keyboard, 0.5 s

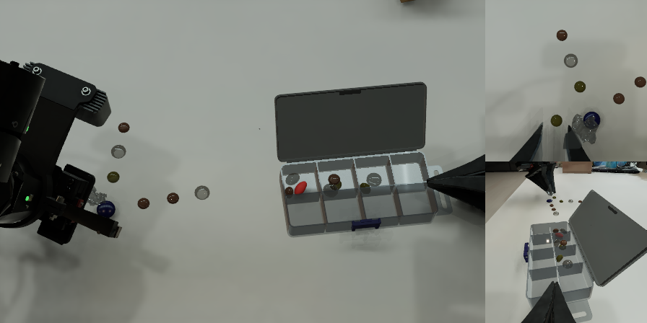R 180 665 351, -97 22 8, 8 0 100, 0. L -155 671 342, 21 89 40, 90 -1 -44, 21. Camera 695, 0 87 49, 100 0 0

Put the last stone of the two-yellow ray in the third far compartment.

L> d1 f11 w1 x1
